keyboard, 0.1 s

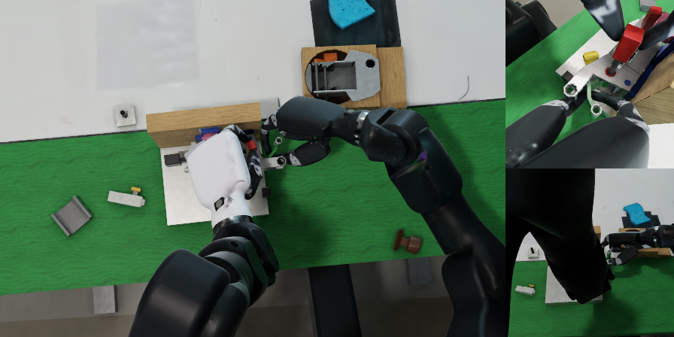R 28 1128 167, -52 72 -46, -72 -7 70, 3, tips 7 103 169, 9 127 182, -6 94 121, -25 98 124, -43 98 120. L -3 1052 170, 43 84 32, -46 -10 88, 12, tips 5 121 161, 5 158 167, 14 113 108, 34 116 106, 51 119 104. Camera 1218, 0 99 13, 100 0 0

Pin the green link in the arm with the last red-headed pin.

R> x3 L> d1 f1 w1 k1 j1 x12
